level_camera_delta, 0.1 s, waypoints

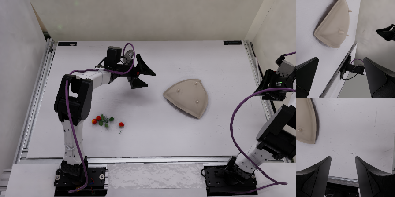R 459 782 480, -24 84 49, 93 35 -15, 45. L -1 840 605, 89 40 23, 40 -91 5, 87. Camera 963, 0 86 51, 100 1 0

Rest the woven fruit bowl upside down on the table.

done
